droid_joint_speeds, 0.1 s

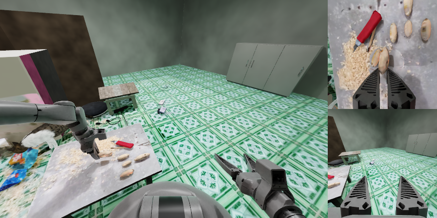R joints -125 3 11 -162 7 -19 7, 343 -271 239, 93 0 -37, 0 -100 0, 119. L joints -54 69 135 -97 -32 39 -41, 472 444 56, 8 3 -100, -92 -39 -9, 26. Base. Camera 37 27 689, 84 0 -55, 0 -100 0

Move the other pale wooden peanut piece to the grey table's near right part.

[0.00, 0.00, 0.00, 0.00, 0.00, 0.00, 0.00, 0.01, 0.12, -0.40, -0.47, -0.27, -0.77, 0.75, 0.49, 0.83, 0.000, 0.000, 0.00]
